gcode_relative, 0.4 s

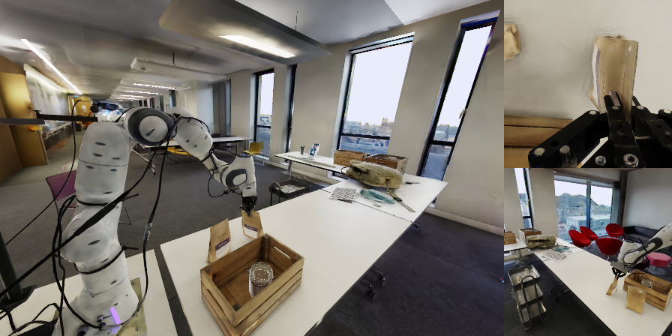R 614 72 181, 17 7 -98, 93 31 19, 7. Camera 93 -650 684, 57 78 -26, 81 -58 3

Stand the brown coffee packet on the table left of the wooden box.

G91 G1 X0.2 Y0.1 Z-12.7 A0.0 B0.0 C0.0 S0.4
